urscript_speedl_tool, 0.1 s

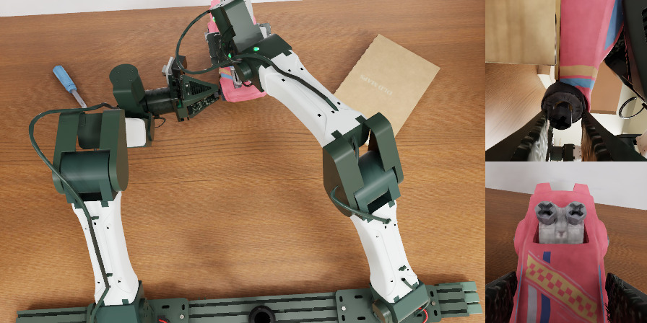R -20 738 540, -13 70 70, 98 -1 19, 82. L -75 787 439, 98 2 19, 2 -100 3, 34. Camera 886, -1 94 33, 100 1 0

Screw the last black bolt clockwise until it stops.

speedl(in_tool([0.000, 0.000, 0.000, 0.00, 0.00, 0.00]), a=5) # right
rq_move(57) # right
speedl(in_tool([0.001, 0.000, -0.006, 0.00, 0.00, 0.00]), a=5) # left
rq_move(162) # left
